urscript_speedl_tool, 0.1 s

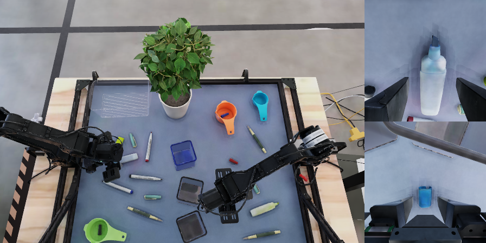R 158 1017 147, 0 100 0, -7 0 100, 47. L -243 1012 295, 32 94 11, -29 -1 96, 46. Camera 1035, 1 91 41, 100 -1 0

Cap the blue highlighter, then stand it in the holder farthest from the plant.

speedl(in_tool([-0.002, -0.001, 0.017, 0.00, 0.00, 0.00]), a=5) # right
rq_move(109) # right
speedl(in_tool([0.000, 0.000, 0.000, 0.00, 0.00, 0.00]), a=5) # left
rq_move(110) # left
